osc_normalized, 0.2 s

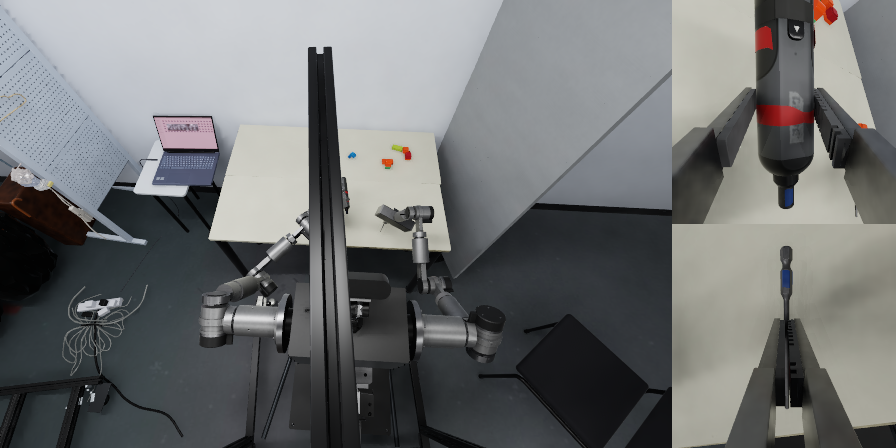R 567 -175 67, 38 16 -91, -34 -89 -30, 2. L 641 26 126, 66 -55 -52, -12 -75 65, 35. Camera -159 28 1338, 48 2 -87, 5 -100 0

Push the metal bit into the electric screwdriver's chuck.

[-0.071, 0.319, -0.024, 0.152, -0.093, 0.318, 1.00, 0.000, 0.000, 0.000, 0.000, 0.000, 0.000, 1.00]
